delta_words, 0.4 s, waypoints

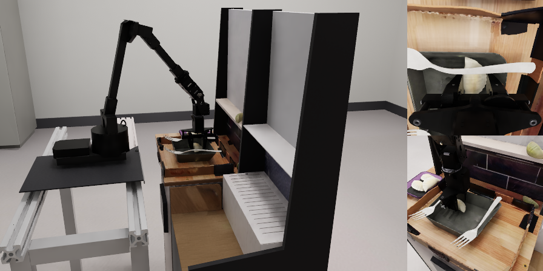R -21 430 1137, 0 100 -1, 97 0 23, 31. Camera 451, 0 33 94, 100 0 0

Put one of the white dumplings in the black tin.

R right 2 up 1 near 4 tipaway 0 close 20
